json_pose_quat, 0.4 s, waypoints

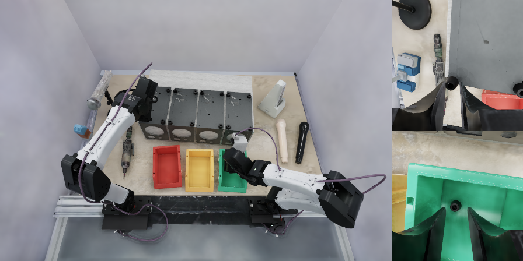R 184 -132 44, 64 18 -74, 10 -98 -16, 31. L 325 246 214, 55 22 -81, 0 -97 -26, 17. Camera -143 22 970, 47 -1 -88, 0 -100 1
{"right": {"position": [0.184, -0.132, 0.044], "rotation": [0.092, -0.933, -0.018, -0.347], "gripper": 0.031}, "left": {"position": [0.325, 0.246, 0.214], "rotation": [0.126, -0.950, 0.039, -0.283], "gripper": 0.017}}

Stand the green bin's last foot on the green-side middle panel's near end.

{"right": {"position": [0.184, -0.128, 0.028], "rotation": [0.100, -0.930, -0.018, -0.354], "gripper": 0.032}, "left": {"position": [0.325, 0.246, 0.206], "rotation": [0.130, -0.949, 0.033, -0.284], "gripper": 0.011}}
